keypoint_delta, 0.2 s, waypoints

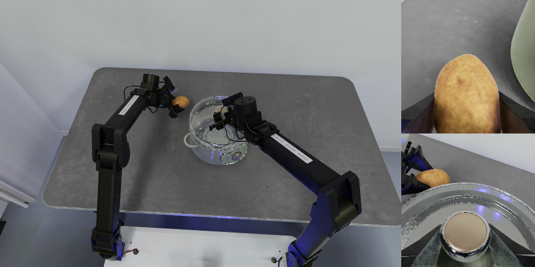R 77 690 541, -40 53 75, 88 0 47, 45. L -92 811 676, 60 69 41, 50 8 -86, 56. Camera 915, 0 84 54, 100 0 0

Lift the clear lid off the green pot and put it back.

R578478484568490544492489496 L529417479484496529524503463
